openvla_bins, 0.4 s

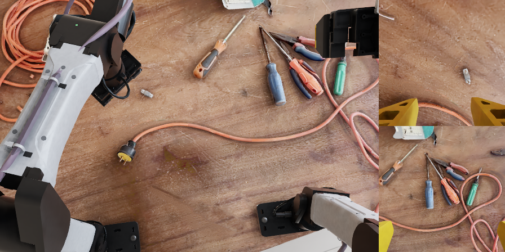R 261 -145 547, -5 -25 97, 99 -10 3, 94. L -152 -88 725, -9 12 99, 69 -71 14, 45. Camera 814, 0 -22 -97

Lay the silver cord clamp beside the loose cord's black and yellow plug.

128 128 128 128 128 128 255 147 126 157 116 129 100 122
